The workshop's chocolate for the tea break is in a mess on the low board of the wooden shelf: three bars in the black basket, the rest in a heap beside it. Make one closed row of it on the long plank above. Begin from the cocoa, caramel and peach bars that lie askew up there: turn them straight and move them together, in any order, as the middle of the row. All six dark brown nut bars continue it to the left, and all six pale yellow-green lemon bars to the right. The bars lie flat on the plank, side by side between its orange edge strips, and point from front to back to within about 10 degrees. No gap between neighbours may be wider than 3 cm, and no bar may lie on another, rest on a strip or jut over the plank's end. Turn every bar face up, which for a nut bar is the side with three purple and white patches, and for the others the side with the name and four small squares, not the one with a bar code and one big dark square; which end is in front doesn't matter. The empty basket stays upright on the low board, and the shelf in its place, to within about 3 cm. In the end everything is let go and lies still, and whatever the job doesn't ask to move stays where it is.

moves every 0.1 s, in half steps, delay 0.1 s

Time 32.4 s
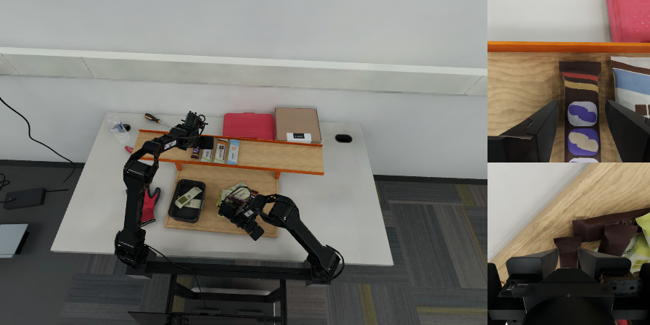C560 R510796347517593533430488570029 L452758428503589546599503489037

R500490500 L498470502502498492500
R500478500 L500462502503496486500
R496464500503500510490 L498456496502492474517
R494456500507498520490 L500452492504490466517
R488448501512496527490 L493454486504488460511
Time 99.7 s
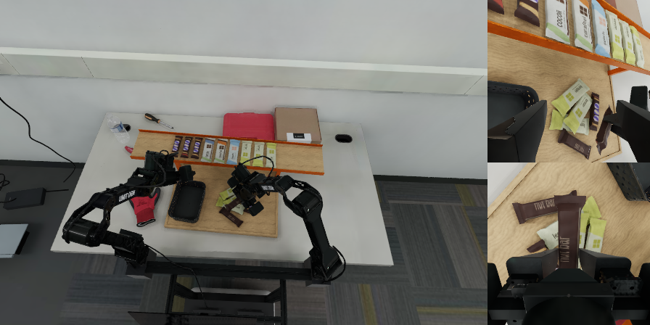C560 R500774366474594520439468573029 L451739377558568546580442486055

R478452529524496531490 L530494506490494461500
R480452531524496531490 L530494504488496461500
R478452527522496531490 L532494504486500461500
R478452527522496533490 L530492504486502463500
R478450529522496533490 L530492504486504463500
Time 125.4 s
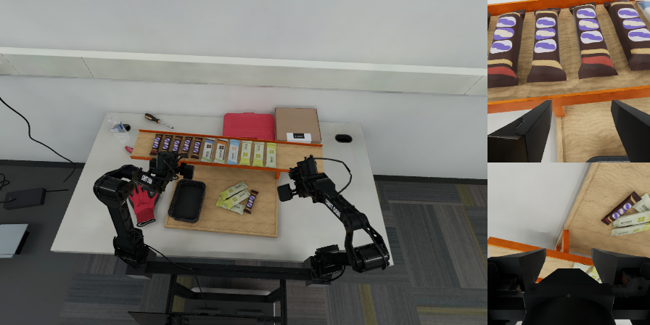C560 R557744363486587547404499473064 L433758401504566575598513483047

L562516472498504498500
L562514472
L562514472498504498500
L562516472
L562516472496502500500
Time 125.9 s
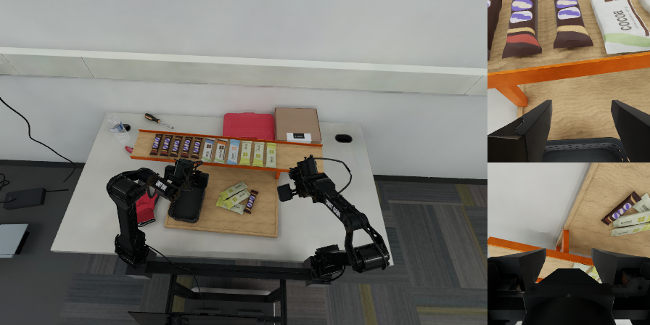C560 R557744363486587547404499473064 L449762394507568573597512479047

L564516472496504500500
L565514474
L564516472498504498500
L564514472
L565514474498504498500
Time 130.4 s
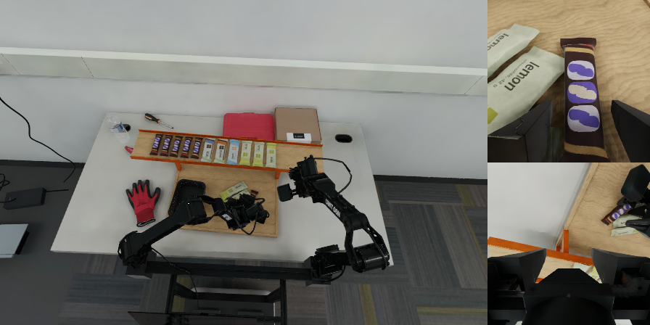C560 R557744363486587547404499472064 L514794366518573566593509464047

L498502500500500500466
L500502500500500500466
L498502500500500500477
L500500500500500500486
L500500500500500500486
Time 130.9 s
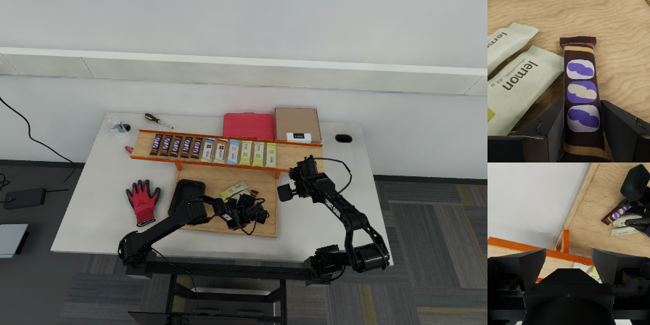C560 R557744363486587547404499472064 L515795366518573566593509464028

L500500500500500500486
L496484500
L498464500
L484440503500496500490
L470430504
L440426510500494500490
L419428517500494498490
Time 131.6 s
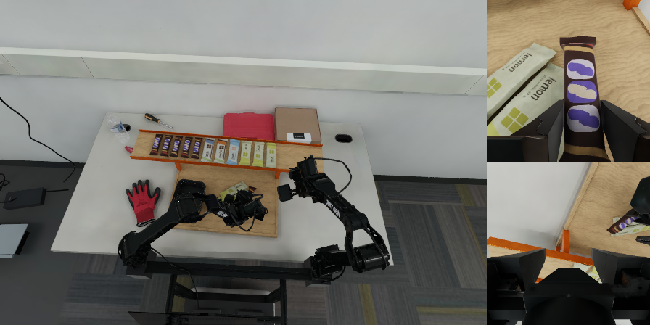C560 R557744363486587547404499472064 L510783367516573566594509467028

L419442519
L433456516500496500490
L439464514
L459476511
L457478515500498500490
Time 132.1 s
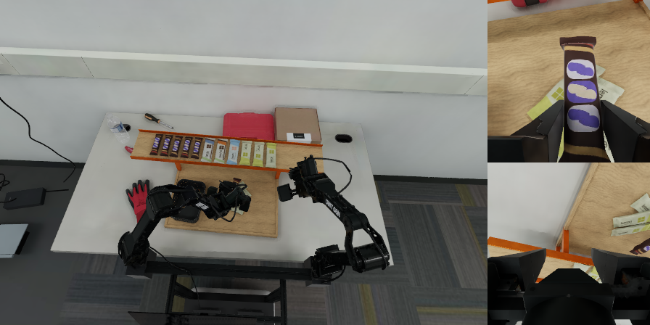C560 R557744363486587547404499472064 L493770371514573567595509471028

L449472515
L437468520500496498490
L459480513
L459480515
L447476517500498500490
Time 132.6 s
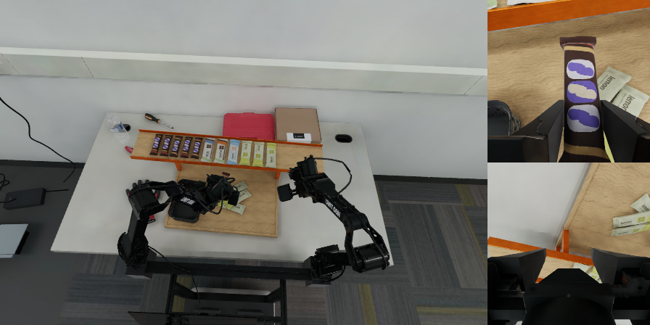C560 R557744363486587547404499472064 L481764375513573567596508472028

L433472522
L457482513
L459484517502498500490
L447480521
L433474526500496500490
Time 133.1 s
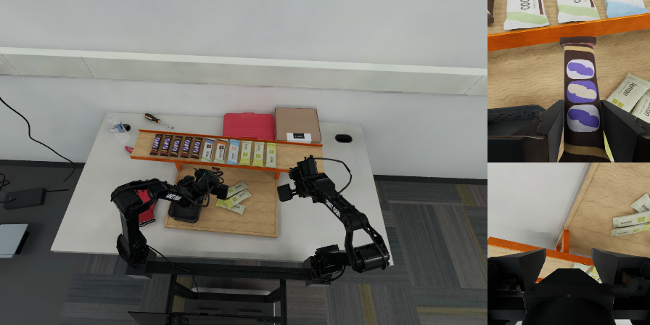C560 R557744363486587547404499472064 L469759379512573567596508474028

L457484515
L459484517
L447482523500498500490
L434478530500496500490
L457486519
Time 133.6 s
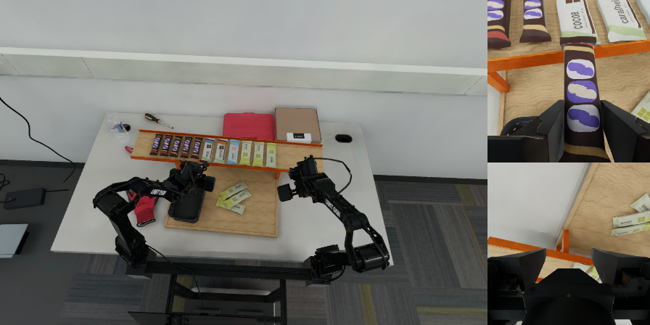C560 R557744363486587547404499472064 L455754385511573567597507477028

L457486519502498500490
L447484523
L434482532500496500490
L459486523
L459488523
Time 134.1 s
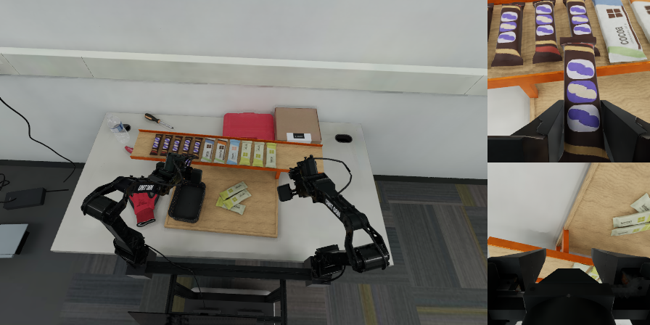C560 R557744363486587547404499472064 L442750391509573568598507479028

L450486527500498500490
L436482536
L459488523
L459490525502498500490
L450488531502496500490
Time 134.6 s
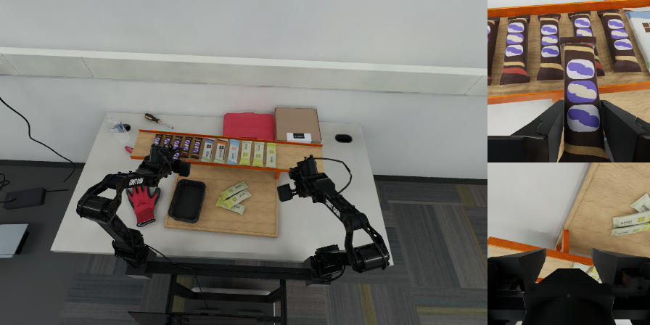C560 R557744363486587547404499472064 L430748397508573568598507481028

L436488538
L460490527
L462492526500498500490
L450494533
L436494540500496502490
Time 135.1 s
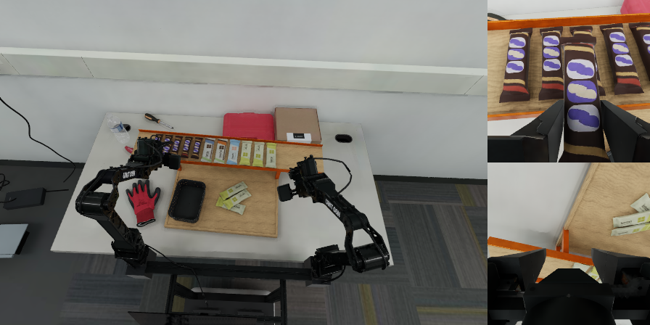C560 R557744363486587547404499472064 L418746405506573568599507484028

L460494527
L464498528
L450500537500498500490
L439500544
L462500528
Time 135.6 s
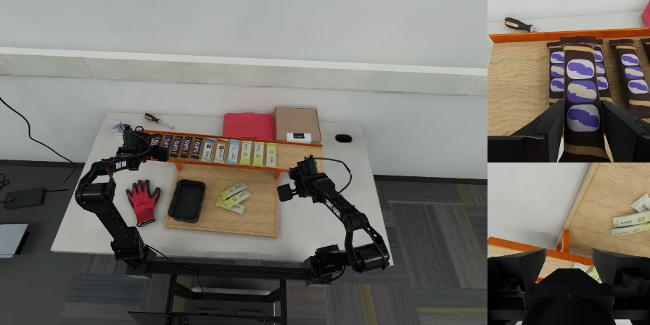C560 R557744363486587547404499472064 L405745414504573568599507486028

L468506528502498500490
L466512530
L460510531500496500490
L468506526
L479506517
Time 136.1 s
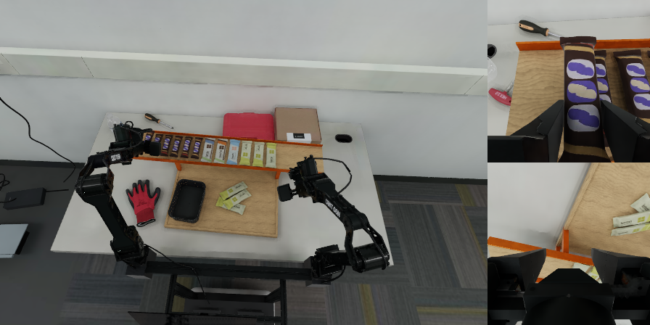C560 R557744363486587547404499472064 L396748421502573568599507489028

L487510513
L491514511500498498490
L493514508
L494510506
L494506506
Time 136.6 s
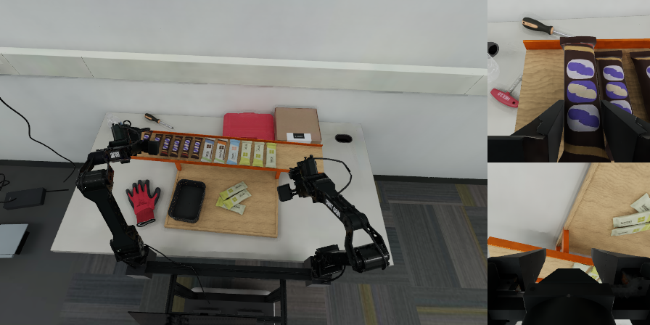C560 R557744363486587547404499472064 L392751423502574568599507490028

L492508506
L495506508
L494510506500498500490
L496506504
hold
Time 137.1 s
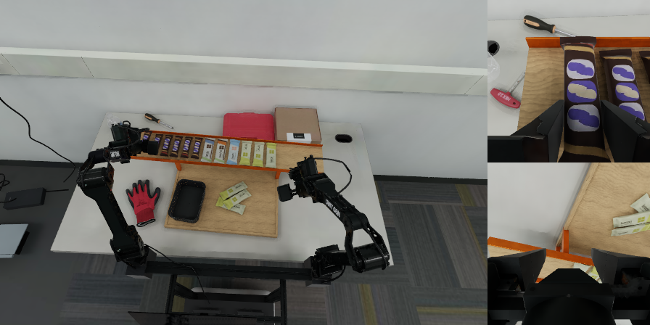C560 R557744363486587547404499472064 L391753425502574568599506490028

hold
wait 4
L500510500500500502490
L500522502500502504490
L498526500
L500524498
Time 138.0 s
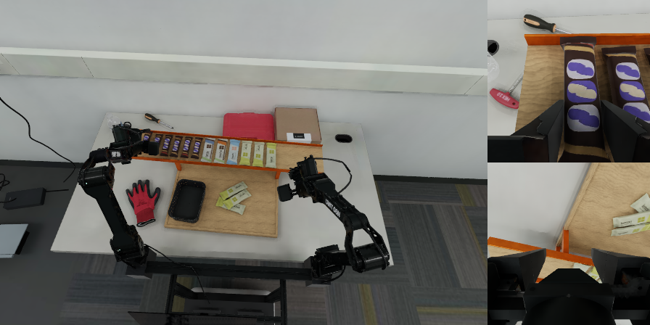C560 R557744363486587547404499472064 L391756425501573568599508490028

L498516500
L500512500
L500506500
hold
L500502498498500500514
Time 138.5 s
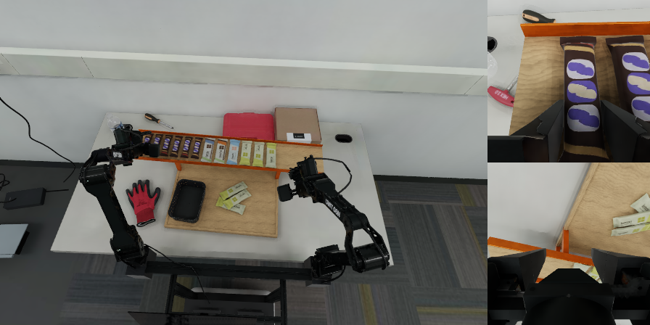C560 R557744363486587547404499472064 L391759425501573568599508490028

L500502498498500500510
L500500500500500500507
hold
hold
hold
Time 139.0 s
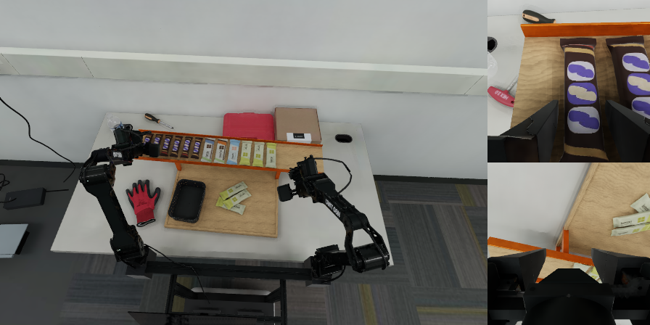C560 R557744363486587547404499472064 L391759425501573568599508490037

L500482498
L500464498
L515456485498508498500
L532458470498518496500
L547476457498520494523
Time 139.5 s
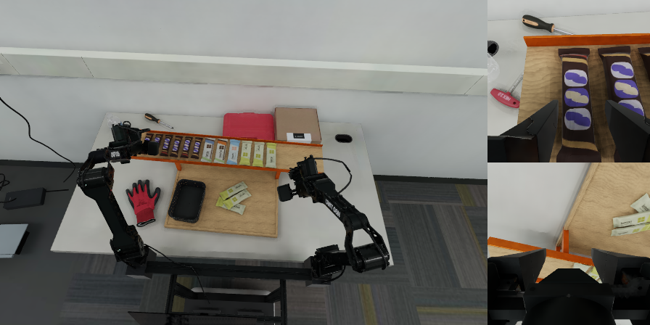C560 R557744363486587547404499472064 L393752423504574567599507486037

L555494453498518494523
L557506452496516494515
L557508454498514496500
L557510456498514496500
L560512458498516496500
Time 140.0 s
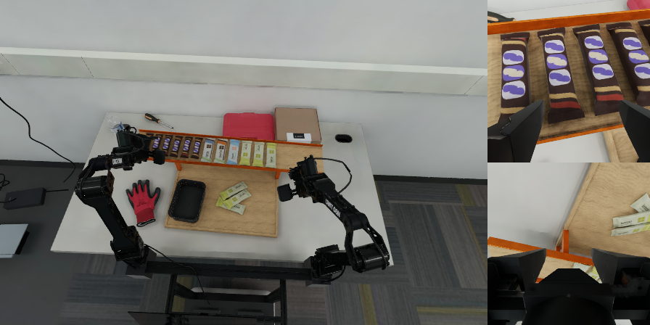C560 R557744363486587547404499472064 L406751412517575564596502472060

L560512460498516496500
L562514458498516496500
L558514460498514494500
L560514460496514494500
L562514464498514494500
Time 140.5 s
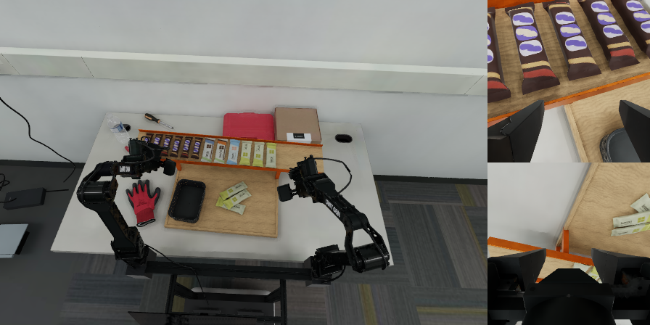C560 R557744363486587547404499472064 L421754402528576559591498459060

L562516464498514496500
L562516464498514496500
L564516466498516496500
L562516468498516494500
L562518470498514494500
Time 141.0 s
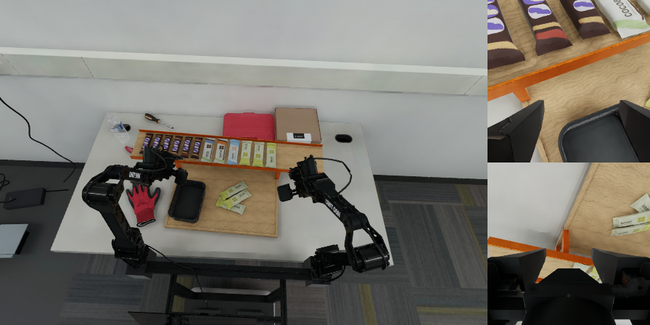C560 R557744363486587547404499472064 L436758393538576553585494448060

L566518468498514496500
L564518470498514496500
L564520472496514496500
L565522474496514494500
L567520474498516494500
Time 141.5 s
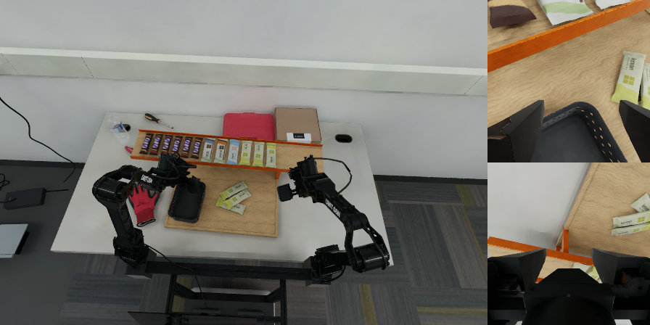C560 R557744363486587547404499472064 L452763386547575546578489438060

L567520480498516496500
L567520480498514496500
L567520482498514494500
L567522484498514494500
L567524488498514494500
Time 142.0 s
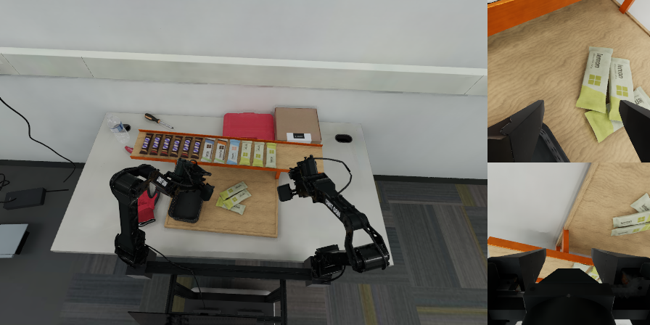C560 R557744363486587547404499472064 L467768381555574538569485429060

L567524488498514496500
L562522492498514496500
L554522495498514496500
L544520497498512496500
L536518498498510496500
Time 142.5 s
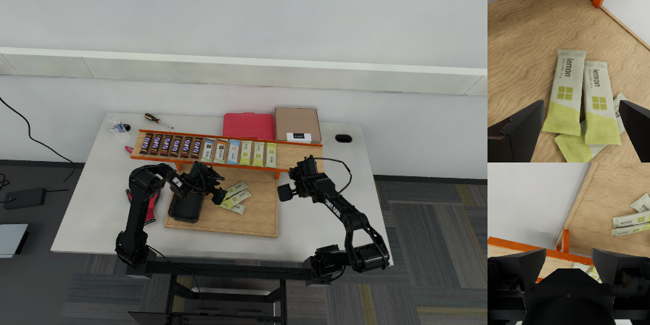C560 R557744363486587547404499472064 L483775378562573529559481422060

L524510499500506498500
L516512501498506498500
L514512503498506498500
L514512503500506498500
L510510503500506498500
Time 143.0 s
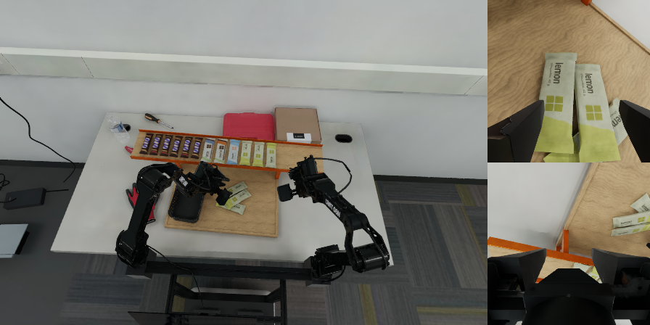C560 R557744363486587547404499472064 L488778378565572524554479419060

L510510501498506498500
L510508501
L508508504500504498500
L508506504500506498500
L506504502
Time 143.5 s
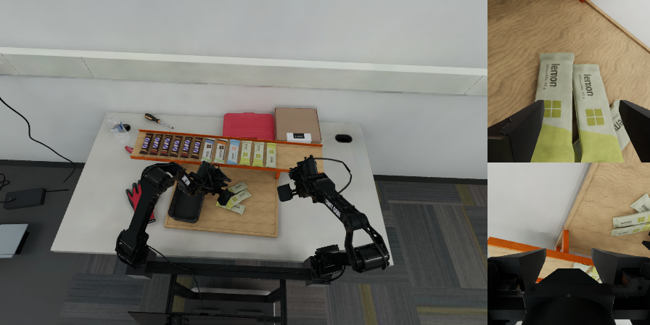C560 R557744363486587547404499472064 L490780379567571521551477417060

hold
hold
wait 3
L503516516
L504530528
L504528530498500498500
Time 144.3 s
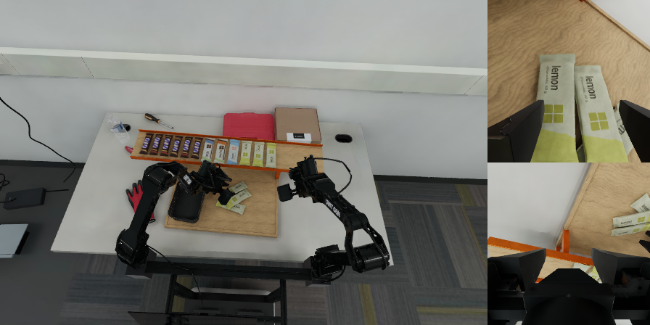C560 R557744363486587547404499472064 L491783381567571520549477416060

L503528518
L504526508
L504522502
L502516500
L500512502
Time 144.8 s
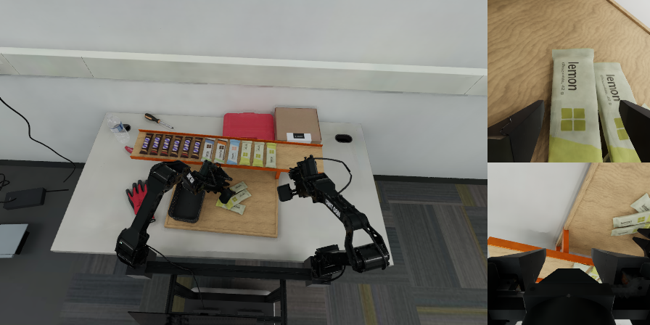C560 R557744363486587547404499472064 L492789384568571519549476416060

L502512500
L502512498
L500510498
L500508500
L500508502
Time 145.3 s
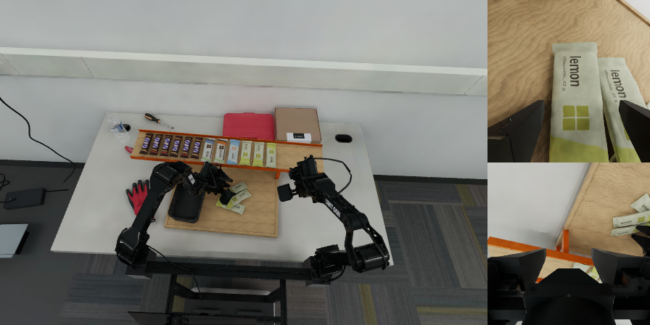C560 R557744363486587547404499472064 L492792383568571519549476416060

L502506500
L502504500
L500502500502500500469
L500502500502500500469
L500502500500500500480
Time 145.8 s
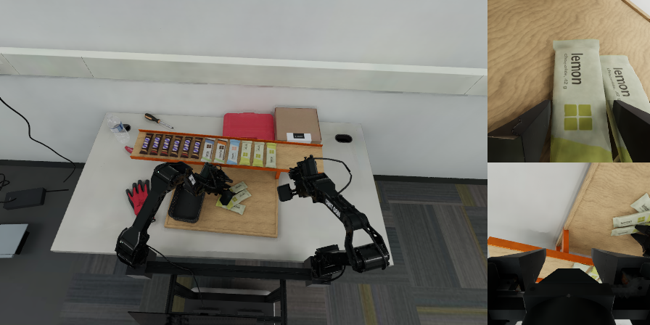C560 R557744363486587547404499472064 L492793383568571519549476416047

L500500500500500500487
L500500500500500500487
L498502498500500502487
hold
hold
hold
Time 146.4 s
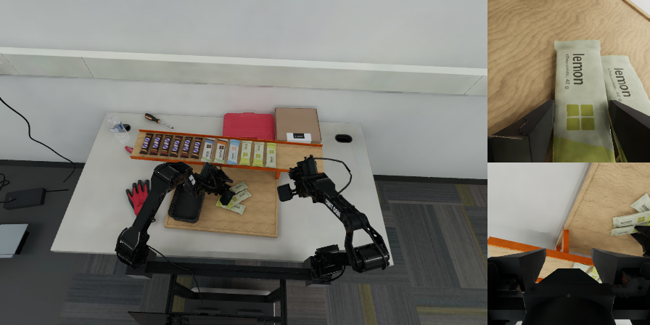C560 R557744363486587547404499472064 L492793383568571520549477416043

hold
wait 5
R504486504502488506500 L499488486
R506472506507474512500 L496476472
R503450512509466515500 L493456458502512498490
R495440516509466513500 L491442450504524498490
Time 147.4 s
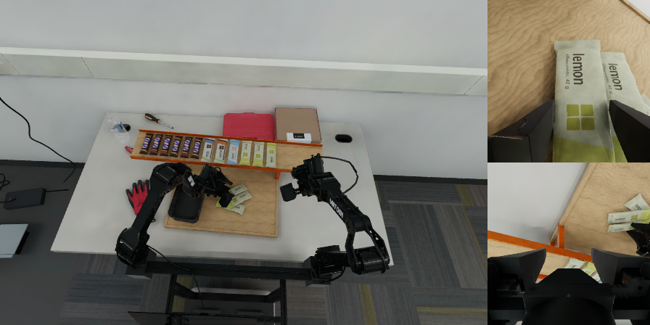C560 R557740364476585546408495462064 L491790379567571518548477415043

R475450518507470512500 L498432460506530498490
R461464516507476512500 L502430472506528498490
R455472517505478512500 L505426482506526498490
R451484515505478510500 L505426486504528498490
R445494515505476510500 L509424491506528498490
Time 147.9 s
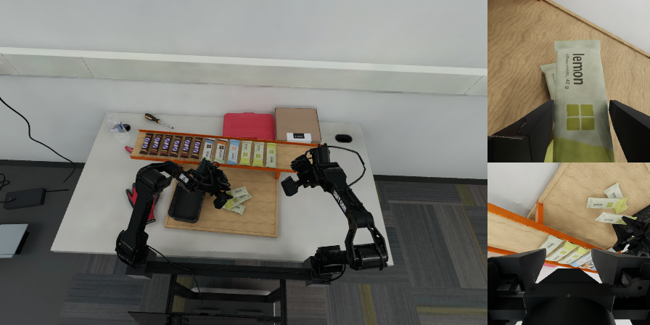C560 R550730368457579543420488441064 L491774371571570504526479406043

R441498514505478510500 L510422497506526498490
R465496510504488508500 L506454500504516500490
R464506506504486506500 L510452501502516498490
R454514507504482508500 L516438503504520498490
R440516508505478510500 L518422507506526498490
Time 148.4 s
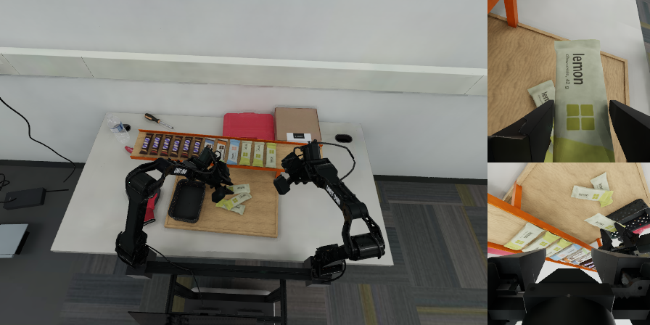C560 R538731371445575538431485430064 L494759371572569493508481402043

R464510504502486508500 L510454501504518498490
R462518506502484508500 L525470513506518498490
R448528507505478510500 L541474520506526498490
R446526507505478510500 L541470520506526498490
R450528505507478510500 L529504508504528498490
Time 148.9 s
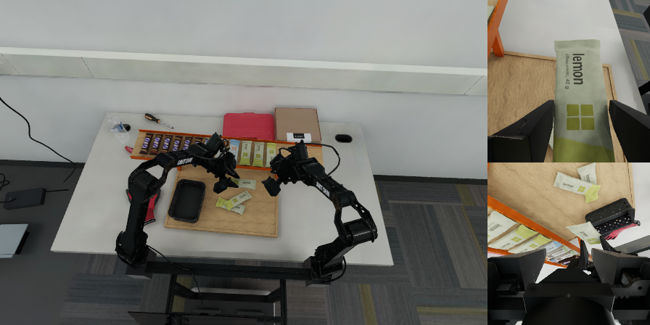C560 R526736372434569530445482418064 L500748373570569481487485402043

R446538503507474512500 L522534507506530498490
R458532503505480510500 L516534503506524498490
R466530500505482510500 L508512502504510500490
R468534500505480510500
R472532502505482510500 L502496504
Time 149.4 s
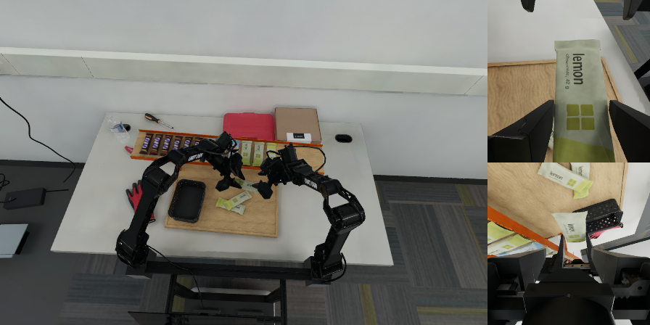C560 R516744372424561520462482409064 L504753374566569470470488405043

R480526499502486506500
R484524499502492504500
R488520499502494502500
R490516499502494502500
R494510498
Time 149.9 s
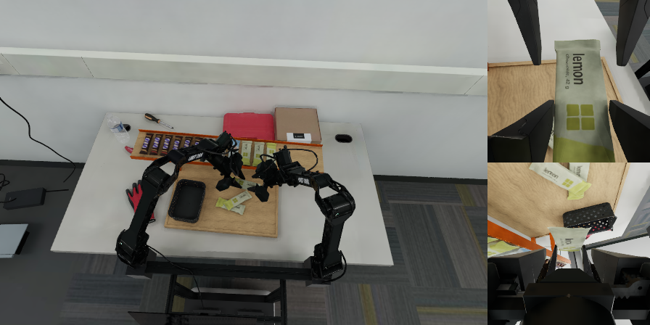C560 R511751372419558513472482406064 L504753374566569471471488405043

R496508502
R494508500
R494510500
R494510500
R496512500
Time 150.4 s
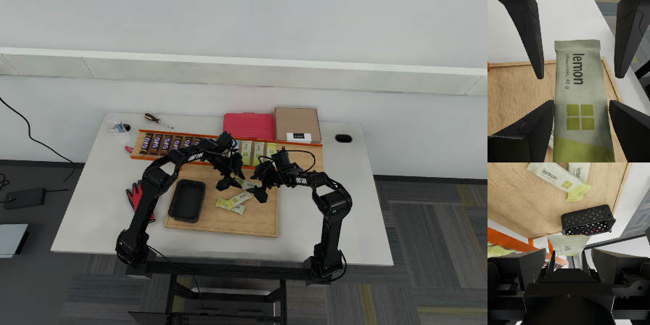C560 R510753372419557512473483405064 L504753374566569471471488405043

R496506500
hold
hold
hold
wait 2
R502498502500500500465
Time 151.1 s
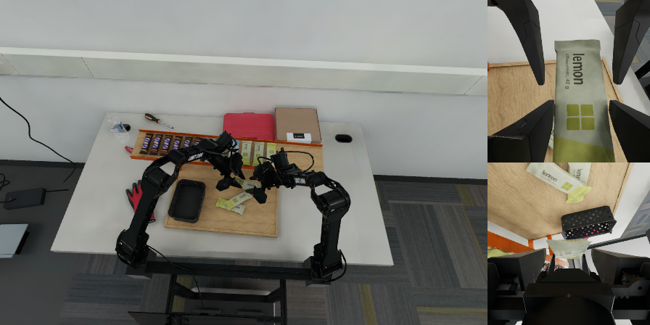C560 R509755372419557513473483405064 L504753374566569471471488405043

R500498500500500500465
R500500500500500500476
R500500500500500500486
R500500500500500500487
R500500502500500500487
L500500500498500500523
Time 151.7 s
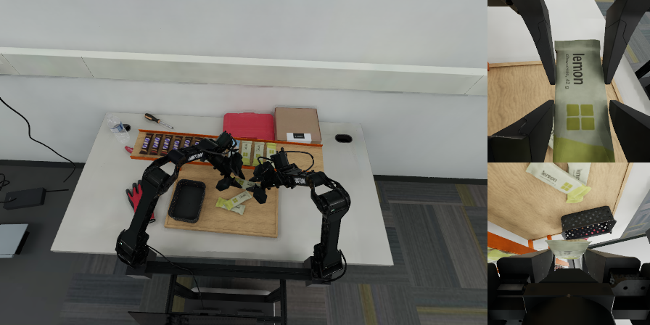C560 R509755372419557512473482405044 L504753374566569471471488405043

L500500498498500498523
L500500498500502498517
hold
hold
hold
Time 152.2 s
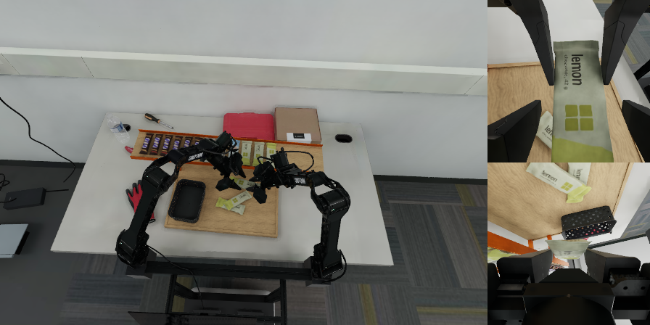C560 R509755372419557512473482405044 L504753374567568470470488405064

L496490504
L492482506
L485468511500490504500
L479460511500480506500
L458468509501470510500
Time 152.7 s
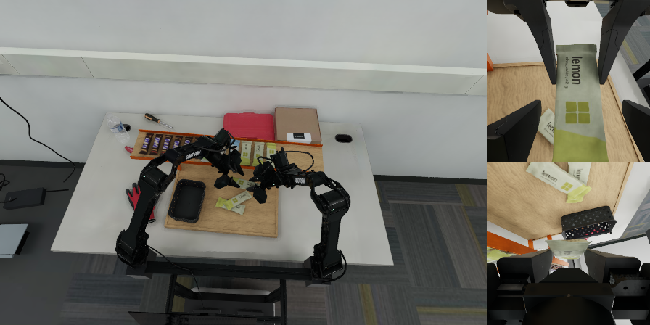C560 R509755372419557512473482405044 L502748376567569473474487404064

L440482506499466512500
R506492500500510500490 L432490500499464514500
R510480499502518500490 L432494498499464514500
R523470511502530498490 L434494498501464512500
R531464516504536496490 L432494498501464512500
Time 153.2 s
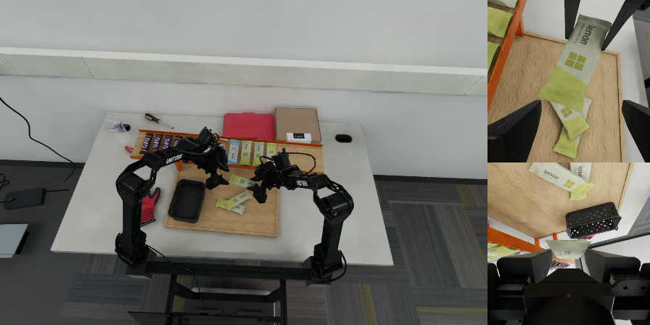C560 R511752372420557520465483408044 L487744376564577493505486401064

R544468529504540496490 L432494498501462512500
R553472541504542498490 L432496496499462512500
R559480548504542498490 L432496498501462512500
R559486550504542498490 L432496498501464514500
R559492550502542496490 L430496498501464514500
